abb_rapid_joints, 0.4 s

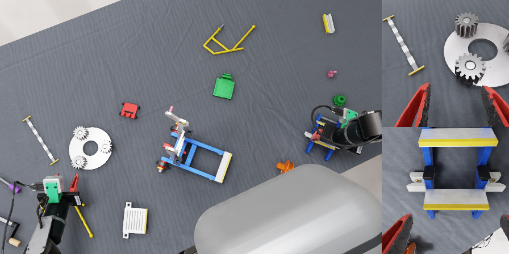R joints 4 94 -27 -38 -77 121, 171 -369 72, 2 -2 -100, -75 -66 -1, 85. L joints 1 103 -59 102 30 -81, 422 375 67, 76 -27 -59, -40 -91 -9, 46. Camera 217 68 923, 21 -10 -97, -44 -90 0
T_ROB_R: MoveAbsJ [4.2,93.6,-27.2,-38.3,-76.8,121.0], vmax, fine, tool0;
T_ROB_R: g_MoveTo 85.2;
T_ROB_L: MoveAbsJ [0.6,103.3,-58.6,102.2,30.1,-81.5], vmax, fine, tool0;
T_ROB_L: g_MoveTo 45.5;

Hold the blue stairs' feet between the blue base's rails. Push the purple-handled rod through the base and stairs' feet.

T_ROB_R: g_MoveTo 86.5;
T_ROB_L: MoveAbsJ [2.6,103.0,-57.3,105.5,37.9,-89.3], vmax, fine, tool0;
T_ROB_L: g_MoveTo 46.0;
